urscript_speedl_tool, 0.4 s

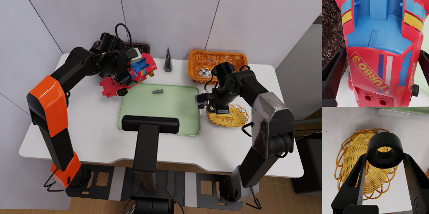R 230 696 392, -6 98 19, -7 -19 98, 45. L -120 598 497, 36 80 49, 47 30 -83, 90. Camera 799, 0 87 49, 100 -1 0

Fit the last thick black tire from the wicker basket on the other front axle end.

speedl(in_tool([0.112, 0.034, -0.018, -0.40, 0.39, 0.42]), a=5) # right
rq_move(173) # right
speedl(in_tool([0.000, 0.000, 0.000, 0.00, 0.00, 0.00]), a=5) # left
rq_move(119) # left
